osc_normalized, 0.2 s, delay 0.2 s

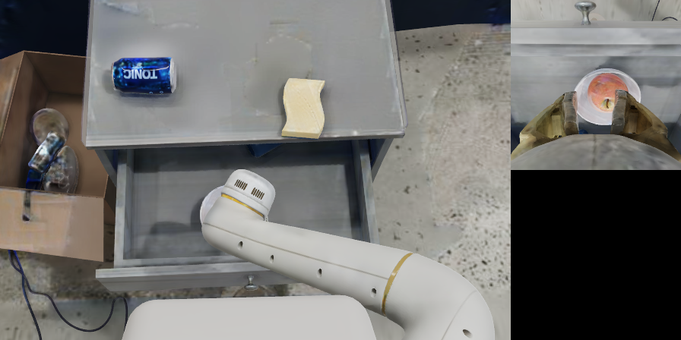R 426 -18 -104, 19 -1 -98, 5 100 0, 46. Camera 64 -11 1083, 37 -4 -93, -10 -100 0

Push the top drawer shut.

[-0.156, -0.097, 0.008, 0.005, -0.014, 0.008, 0.49]
